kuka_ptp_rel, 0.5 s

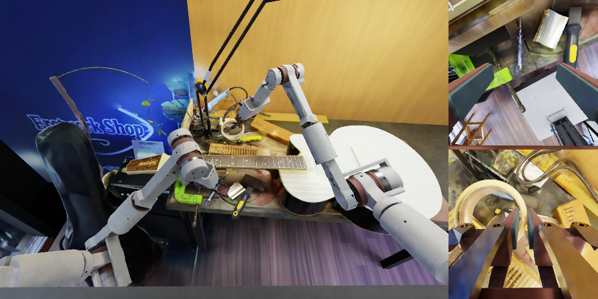R joints 156 -95 -111 -54 20 90 -12, 771 -76 118, 42 20 -89, 56 -82 8, 10. L joints -111 -104 150 -113 -4 123 -36, 476 39 97, 23 -13 -96, -49 -87 1, 78. Torso joints 622. Base. Head 0 48. Camera 113 -1 696, 67 -1 -75, -1 -100 0

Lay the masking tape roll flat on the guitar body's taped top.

R: PTP_REL {A1 1.34, A2 8.02, A3 10.38, A4 -10.45, A5 7.07, A6 19.60, A7 -12.31}
R: GRIP(0.0)
SET_base({forward 0.0, left 0.0, turn_left 0.09})
